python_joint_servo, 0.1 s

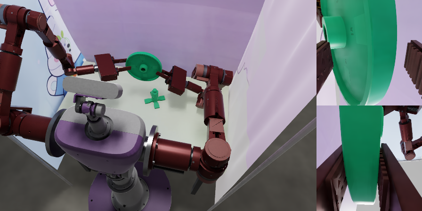R joints -8 95 -82 -61 -82 104 25, 531 -86 216, -2 91 41, -100 -5 7, 18. L joints 148 -92 -82 -105 62 78 -20, 518 89 251, 53 -83 -18, 84 54 -2, 54. Camera -289 -248 1152, 54 11 -84, 20 -98 0
right.servo_j([-0.142, 1.656, -1.440, -1.070, -1.430, 1.820, 0.434])
right.gripper.move(0.018)
left.servo_j([2.589, -1.605, -1.431, -1.829, 1.088, 1.365, -0.352])
left.gripper.move(0.054)

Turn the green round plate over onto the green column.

right.gripper.move(0.000)
left.servo_j([2.619, -1.594, -1.398, -1.702, 1.259, 1.410, -0.454])
left.gripper.move(0.055)
